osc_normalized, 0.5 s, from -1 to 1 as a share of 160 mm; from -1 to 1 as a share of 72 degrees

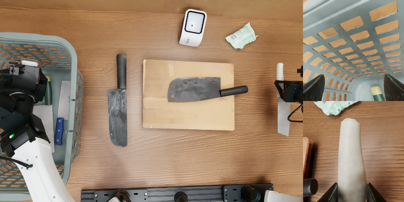R 430 -346 141, 57 16 -81, 3 -98 -17, 28. L 447 519 223, 82 19 -53, -6 -90 -43, 62. Camera 296 205 851, 9 -9 -99, -1 -100 9

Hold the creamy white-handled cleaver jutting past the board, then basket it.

[-0.047, 0.719, 0.349, 0.279, -0.092, 0.102, 1.00, 0.082, -0.437, 0.717, 0.256, -0.239, -0.206, -0.34]
